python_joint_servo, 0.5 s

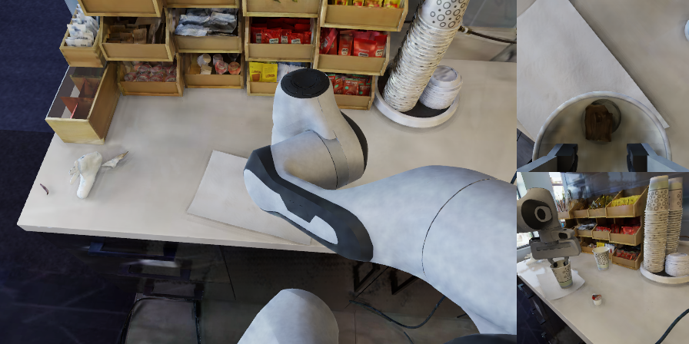R joints -120 38 111 -156 -48 129 36, 377 -28 114, 0 -1 -100, 64 -77 1, 36. Camera -6 4 804, 49 5 -87, 9 -100 0
arm.servo_j([-2.102, 0.663, 1.943, -2.715, -0.832, 2.244, 0.621])
arm.gripper.move(0.036)

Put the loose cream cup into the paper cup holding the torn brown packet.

arm.servo_j([-2.189, 0.791, 1.991, -2.659, -0.841, 2.077, 0.473])
arm.gripper.move(0.037)
